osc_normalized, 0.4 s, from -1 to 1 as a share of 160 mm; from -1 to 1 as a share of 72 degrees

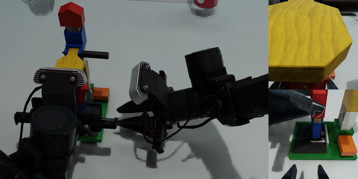R 374 22 43, 2 91 -40, 100 -2 0, 26. L 381 110 94, 97 -1 -26, -1 -100 0, 47. Camera -31 -29 623, 63 5 -77, 7 -100 0

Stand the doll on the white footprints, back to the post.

[0.000, 0.000, 0.000, 0.000, 0.000, 0.000, 0.38, 0.015, -0.005, 0.000, -0.005, -0.010, -0.003, 0.94]
